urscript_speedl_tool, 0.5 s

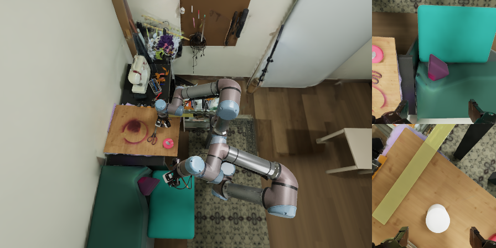R -173 1340 566, 0 100 0, 56 0 -83, 88. L -88 1045 115, -44 90 -3, 0 -3 -100, 87. Camera 1450, 0 93 38, 100 0 0

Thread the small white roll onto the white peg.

speedl(in_tool([0.004, 0.001, 0.038, 0.00, 0.00, 0.00]), a=5) # right
rq_move(70) # right
speedl(in_tool([0.000, 0.000, 0.000, 0.00, 0.00, 0.00]), a=5) # left
rq_move(0) # left
